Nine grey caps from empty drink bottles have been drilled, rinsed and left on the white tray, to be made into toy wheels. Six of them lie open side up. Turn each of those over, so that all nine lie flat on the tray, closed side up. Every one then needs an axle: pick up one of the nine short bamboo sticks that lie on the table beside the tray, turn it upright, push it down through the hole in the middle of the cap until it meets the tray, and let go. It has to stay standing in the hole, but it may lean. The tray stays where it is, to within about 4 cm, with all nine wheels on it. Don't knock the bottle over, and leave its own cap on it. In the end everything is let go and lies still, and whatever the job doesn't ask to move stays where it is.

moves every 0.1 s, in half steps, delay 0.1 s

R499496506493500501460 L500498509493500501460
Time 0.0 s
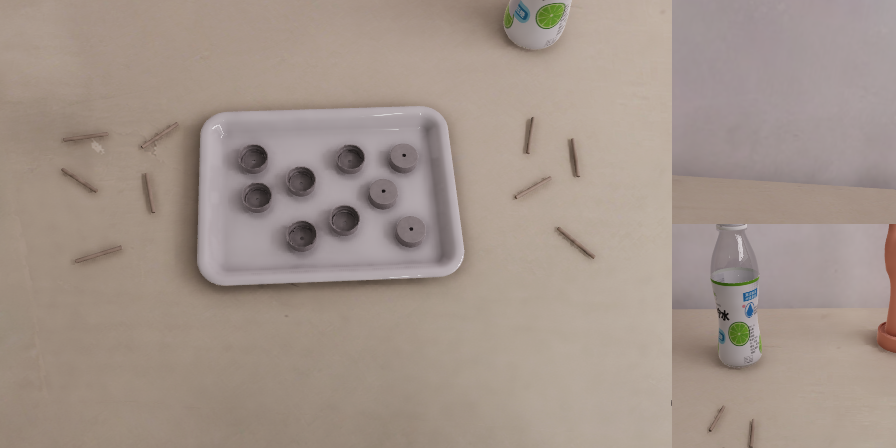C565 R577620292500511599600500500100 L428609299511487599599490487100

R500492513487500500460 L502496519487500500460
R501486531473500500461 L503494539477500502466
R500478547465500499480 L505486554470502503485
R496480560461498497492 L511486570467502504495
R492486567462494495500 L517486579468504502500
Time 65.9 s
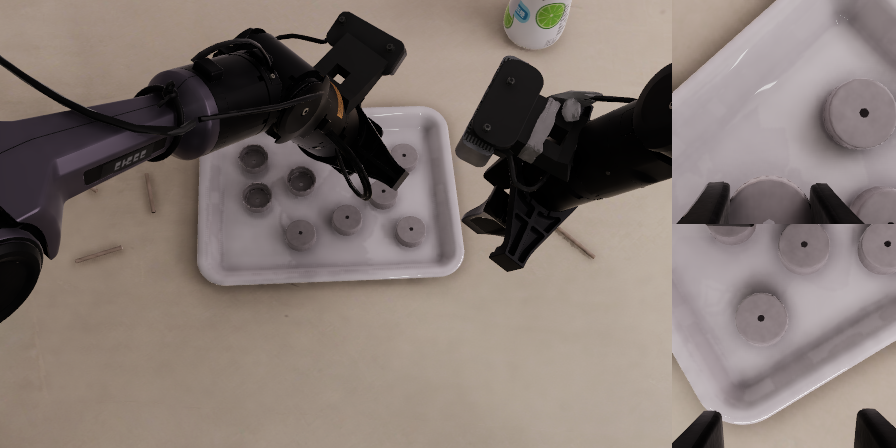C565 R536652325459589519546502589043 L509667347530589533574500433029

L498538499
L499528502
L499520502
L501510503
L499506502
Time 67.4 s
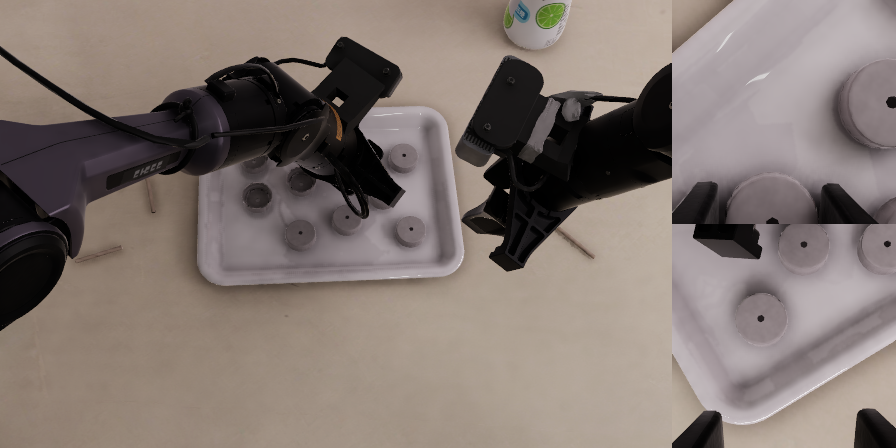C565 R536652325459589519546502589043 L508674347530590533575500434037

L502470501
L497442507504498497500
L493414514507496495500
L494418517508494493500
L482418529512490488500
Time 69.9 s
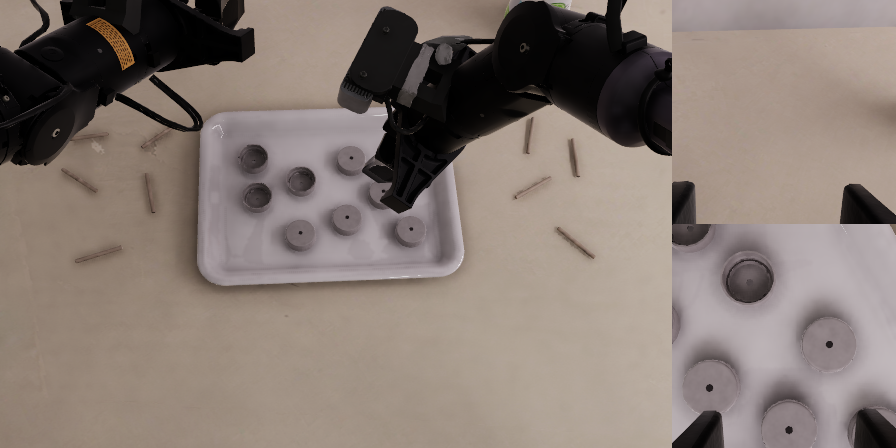C565 R513654338457589518539500592043 L477627360542544579591479463052

R428530512496492498500 L457442488521494479500
R442528505496494498500 L467450491518494482500
R455532501496496498500 L473454492516496485500
R463536498496496498500 L476460491515496487500
R468536498 L477462489515496487500
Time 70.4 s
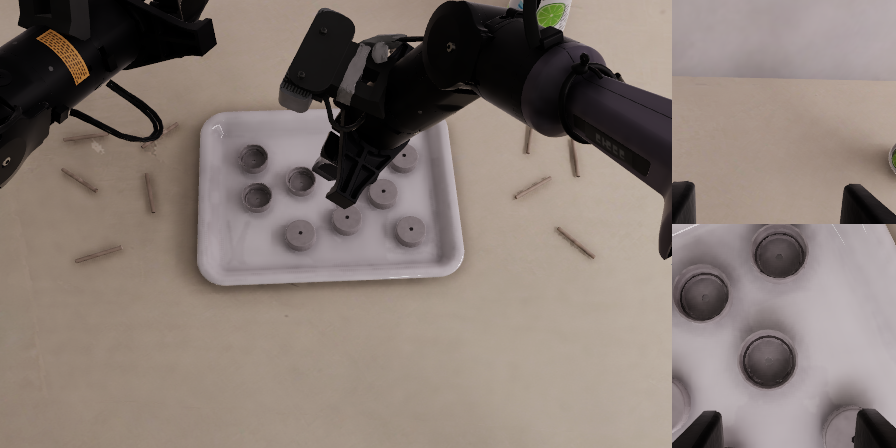C565 R501659341457589515535501594043 L470619358544531584589472464052

R471532500 L478464490512496488500
R473528500498496499500 L481468493511498490500
R481520502 L484474497508498493500
R488522501 L487476496508498493500
R492524498 L489476495507498495500
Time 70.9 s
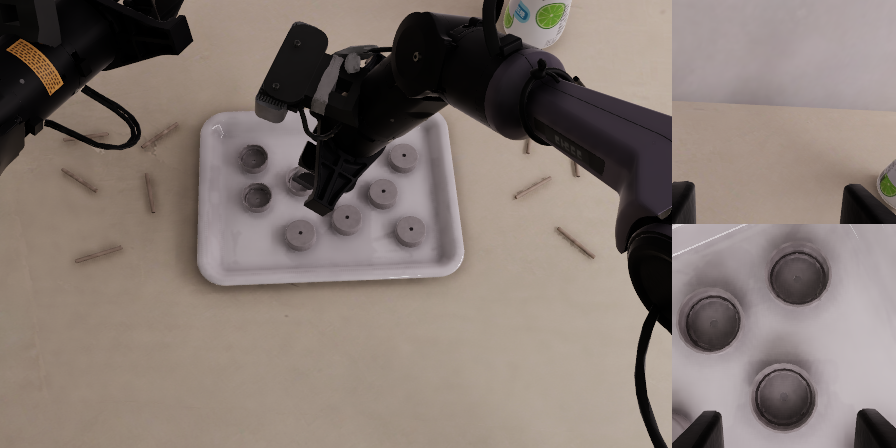C565 R497663341457589513534503594043 L468616357544525586588469464052

R494526499 L487476494510498494500
R494528499 L485476495510498494500
R492526498 L487478496508498493500
R493522497 L490480497507498495500
R494518495 L494482499506498496500
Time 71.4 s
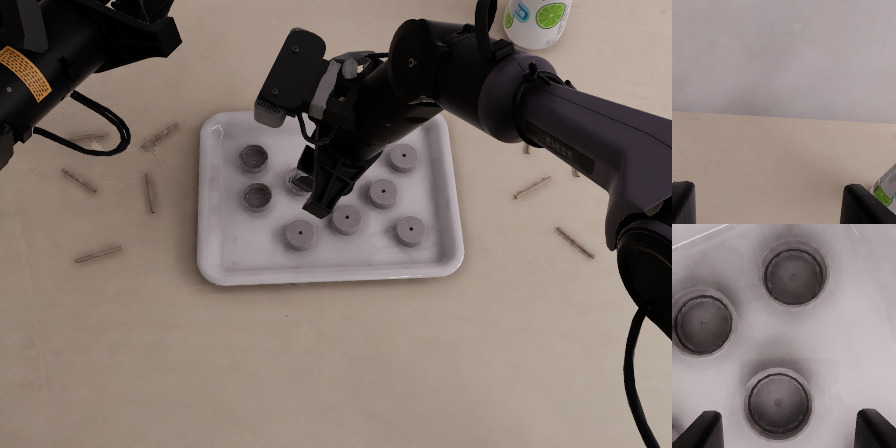C565 R497665341457589513534502594043 L467614355544522587587467464052

R495514496 L493484501
R496514494 L493484501
R496512494 L493484501
R498508495 L496488500
R499506497 L497494501
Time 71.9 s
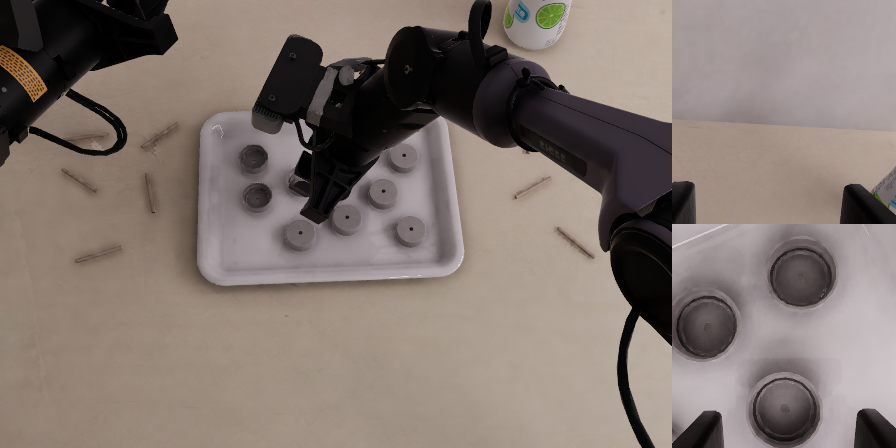C565 R496667340457589513533502594043 L466612355544520587587467463052

hold
hold
hold
hold
hold
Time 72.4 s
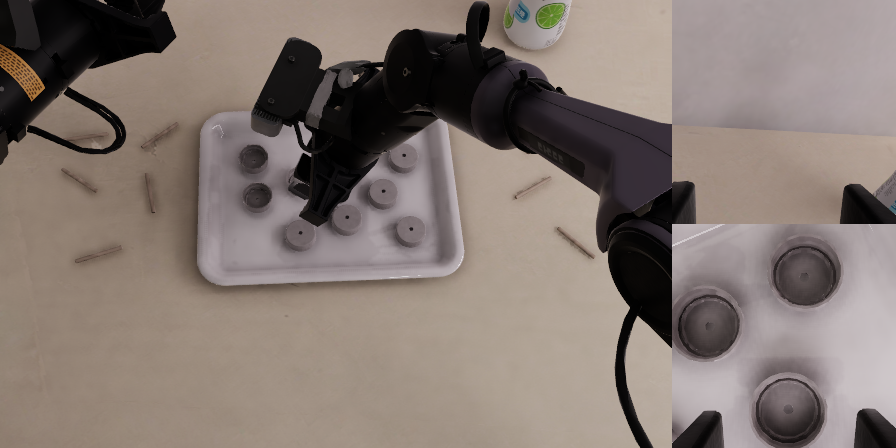C565 R496667340457589513533502594043 L466612355544519588587467463052

R491506505
R481512507
R483516507
R489514508
R494518508
R495522506
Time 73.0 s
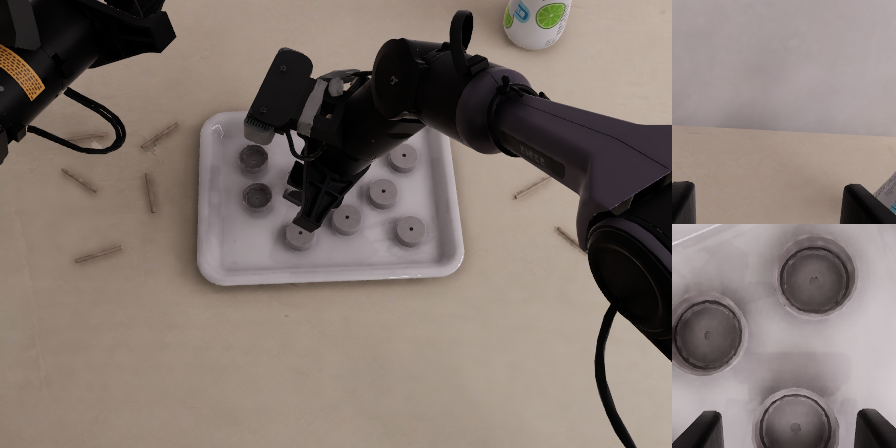C565 R495671340458590512533503594043 L466612355544519588587467463052

R497520505
R498518504
R499514502
R497510501
R500508500
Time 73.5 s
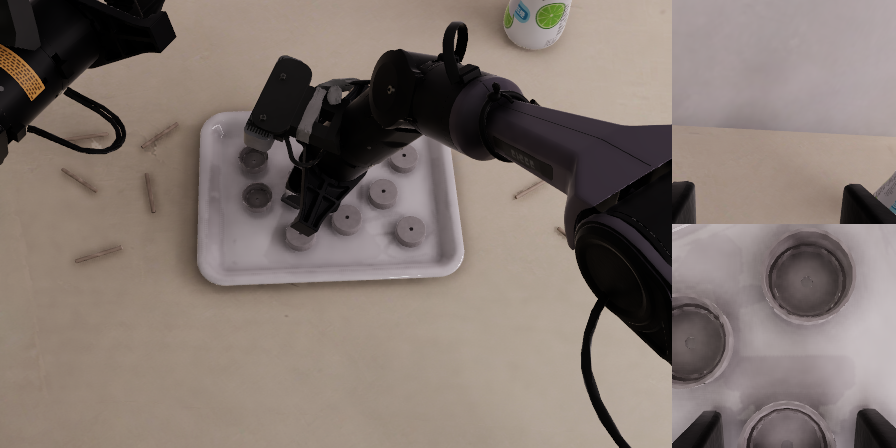C565 R494674341457589513533502594043 L466612355544519588587467463052

R501508498
R501508498
R502508496
R502508496500500500477
R502506496500500500477
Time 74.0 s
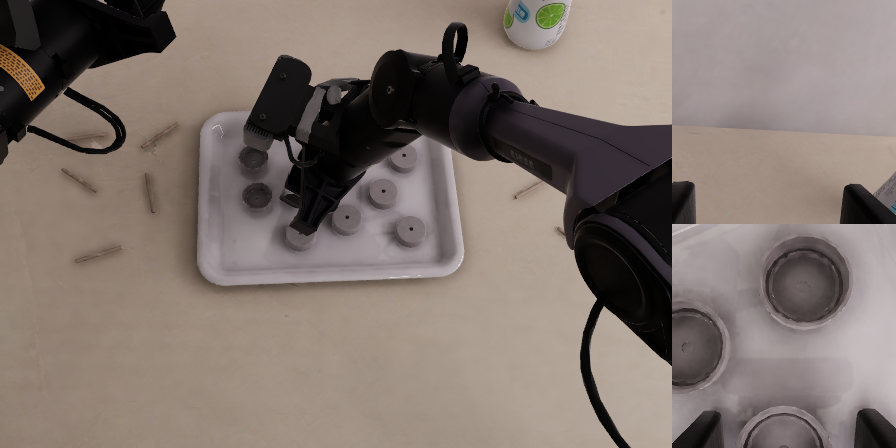C565 R494675342457589514533501594034 L466612355544519588587467463052

R502506496498500499488
R503506495497500496492
R503506495499500497492
R503506495498500499492
R502488496
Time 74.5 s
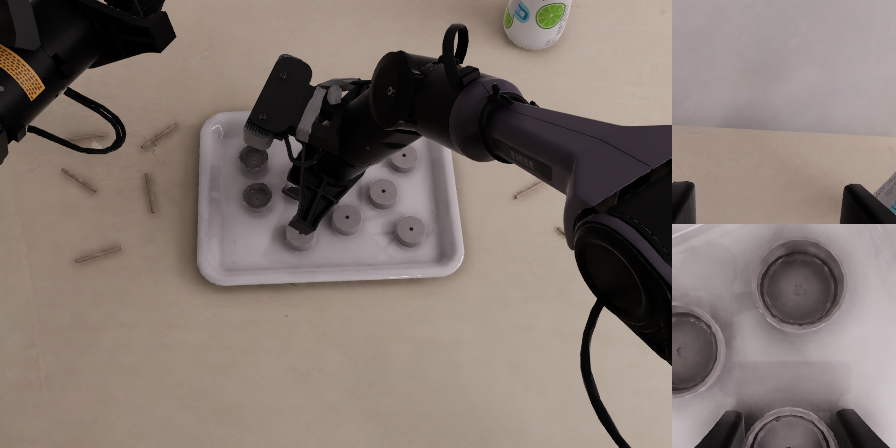C565 R494675342456589515534501594029 L466612355544519588587467463052

R502472496
R499444493495506502490
R496416494490510506490
R494414499494512508490
R489412504492520516490
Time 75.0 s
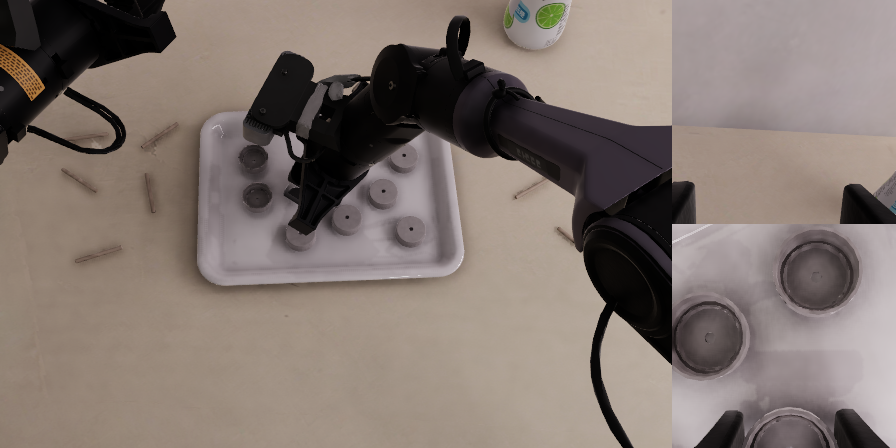C565 R494669339457590510537508592029 L466612355544519588587467463052

R489414504488528521490
R488416501482534524490
R486416498476538526490
R485416495475538528490
R485416495475538530490
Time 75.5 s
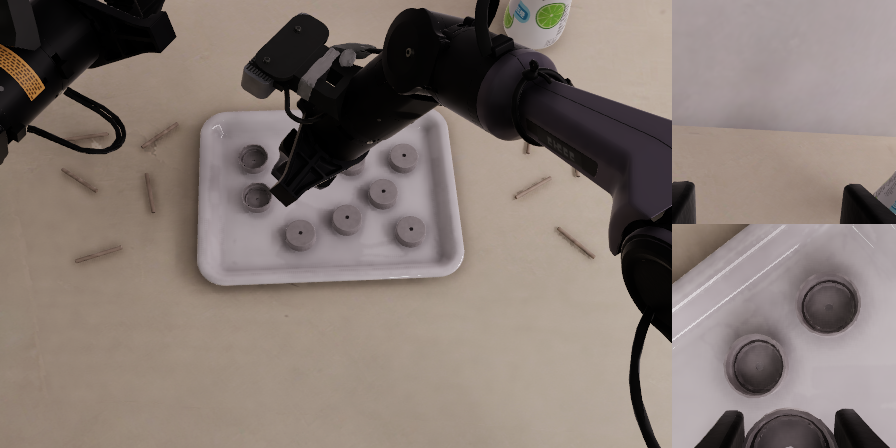C565 R492659337449586508554524580029 L466612355544519588587467463052

R487414496475536530490
R487416494473536529490
R488414492471534528490
R487414489470534530490
R488412488470532530490
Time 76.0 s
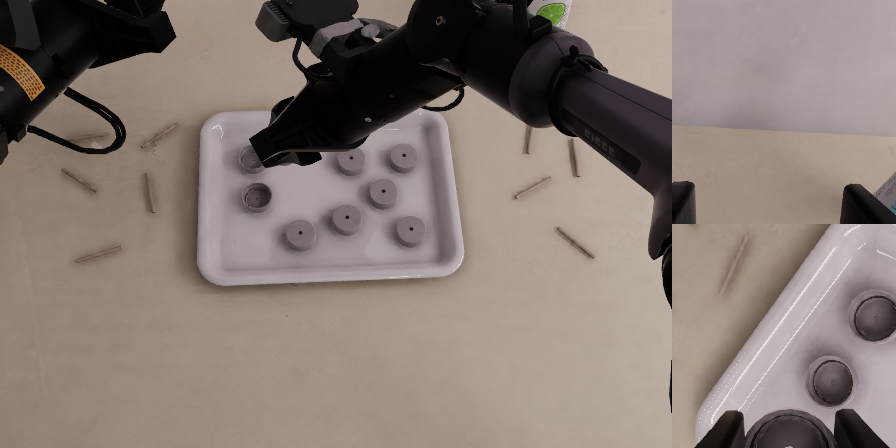C565 R489647335438578506566548558029 L466612355544519588587467463052

R488410488470532530490
R490406489470530530490
R490406489467530531490
R491404487467528531490
R492402485467526531490
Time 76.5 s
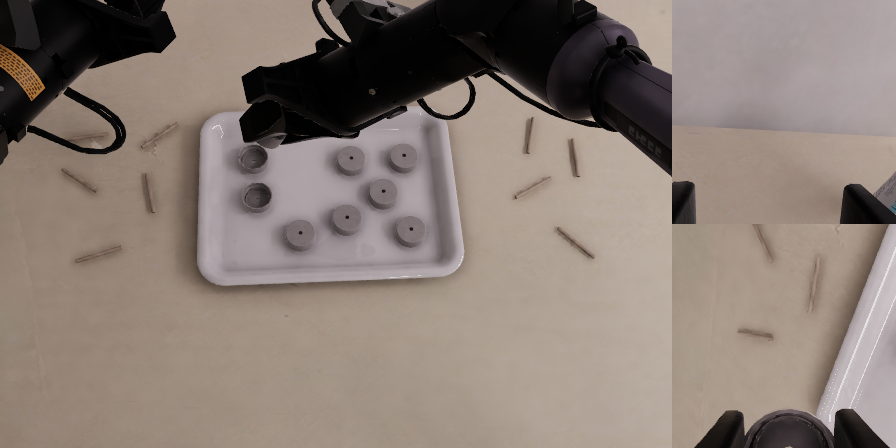C565 R486634332427568504566569529029 L466612355544519588587467463052

R494400484467524531490 L505490485504504495500
R494400484467524533490 L510480469507506490500
R497402483467522531490 L517466446513512482500
R497404483470520530490 L519456432518516477500
R500418487477514525490 L522460435517516479500
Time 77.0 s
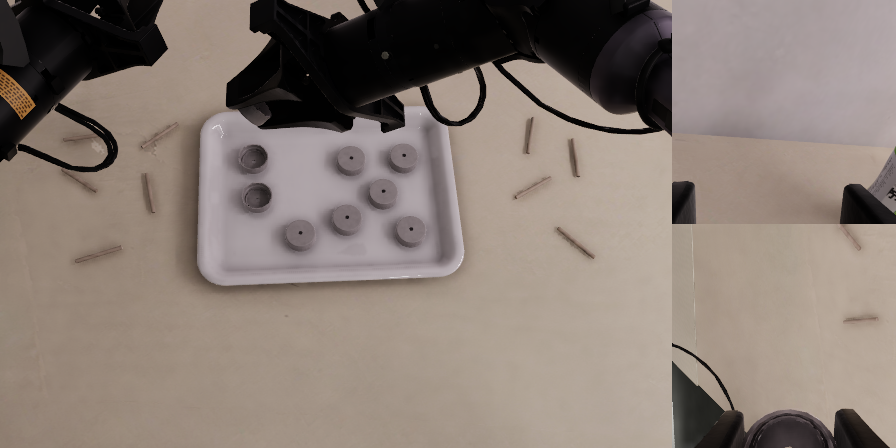C565 R484620328417556502556583500029 L466609349548511587583463459052

R500420487478512523490 L525462430515518478500
R502420486478512523490 L526462424516520476500
R502420486478510523490 L525462421514520476500
R503416484477510525490 L523464416514522476500
R504414482476510526490 L522466413514524476500
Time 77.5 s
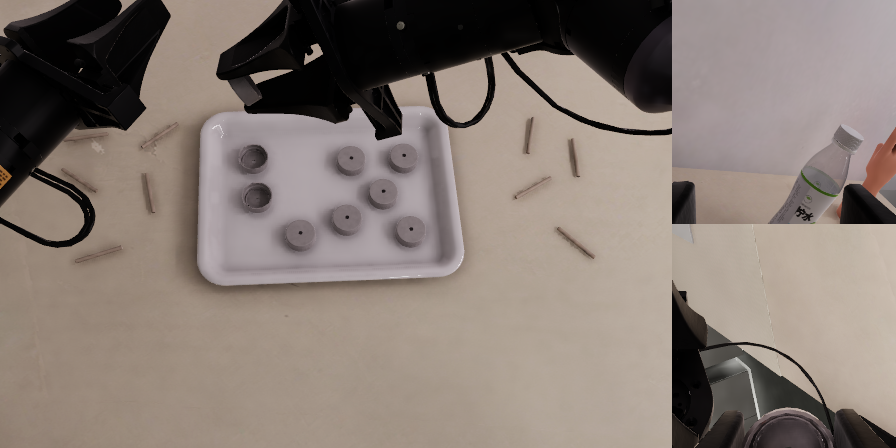C565 R484611326412547501546587482029 L469602337556495583573456448052

R504416482477510525490 L518468416514524476500
R505412480477508525490 L517470413514524476500
R507414481477506525490 L516472415513524477500
R509418482480506524490 L516474421510524478500
R507432486486504520490 L512480442508518484500
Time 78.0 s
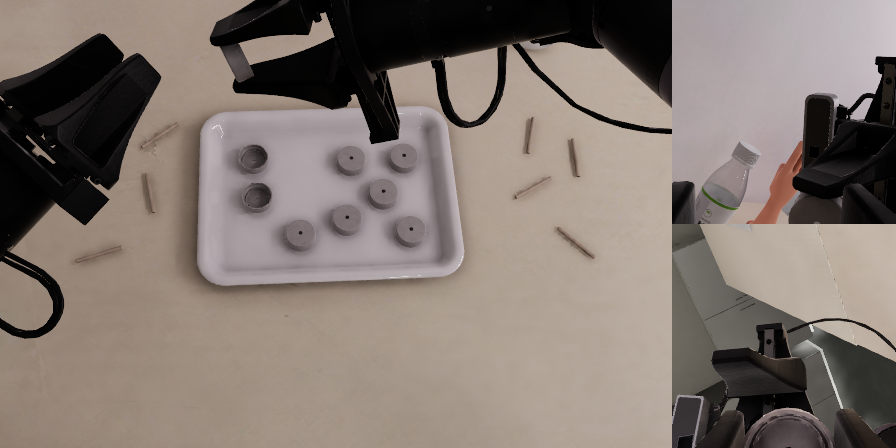C565 R484599323406534500532587462029 L472595319565476572556451433052

R485430466486500520490 L531462455510520483500
R464424445482496520490 L549442463515522478500
R470434452487496518490 L540450477513516482500
R481448466494498513490 L521466492510508489500
R496462485502500510490 L509486500
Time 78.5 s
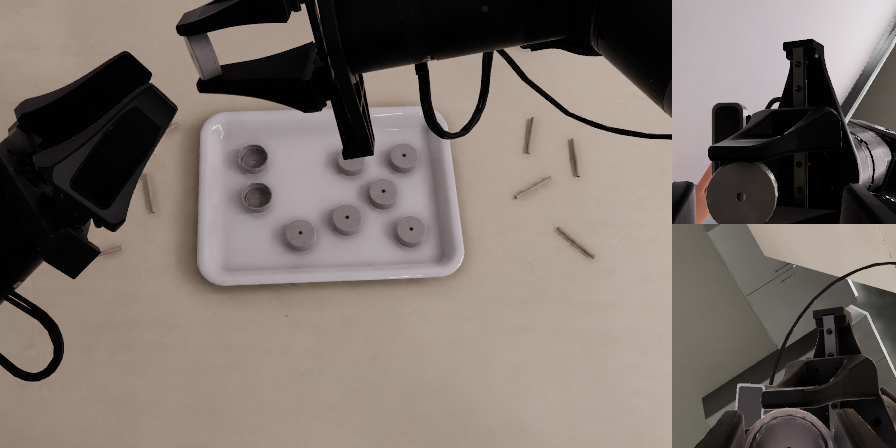C565 R479591316404526495525584452029 L477588312569463562542450424052

R504468497504502506490 L508494502
R504470497504502506490 L508496502
R504468497505502507490 L507496503
R503472499505502504490 L505496503
R502480501 L502496501
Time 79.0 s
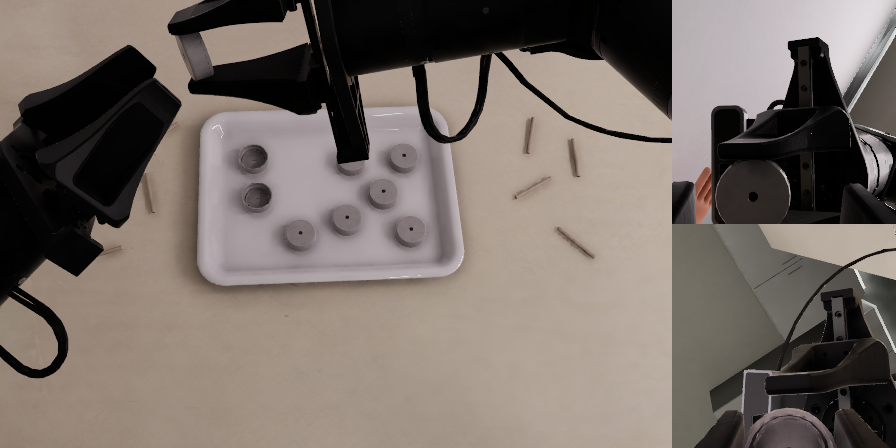C565 R479589315403524496523585452029 L478587312569463562542451424052

R501490503
R501496503
hold
hold
L512498508499500502495
L523496518499500502495
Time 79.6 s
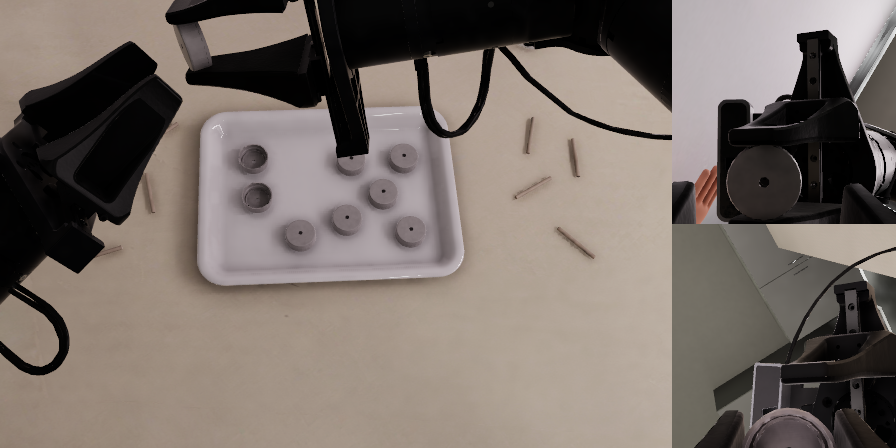C565 R479588316403524497522585453029 L478586312570462561541451423050

L526494524497500501493
L523496526497498501495
L515500520
L511502514
L505506509
